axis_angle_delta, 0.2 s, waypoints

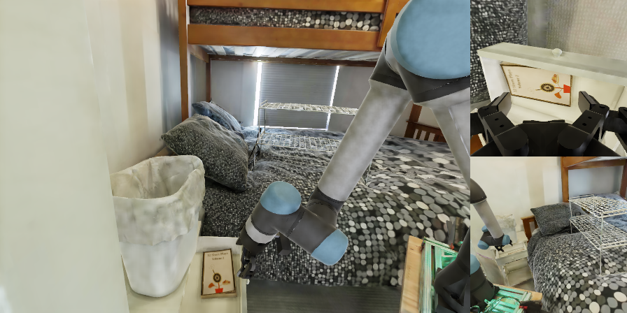R 496 213 -19, 42 -8 -90, -63 68 -36, 85. Camera 182 630 475, 60 -73 -33, -76 -65 3

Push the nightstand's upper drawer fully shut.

position: -2.0 -2.3 1.5; rotation: 1.00 0.07 0.00 5.3; gripper: 8.5
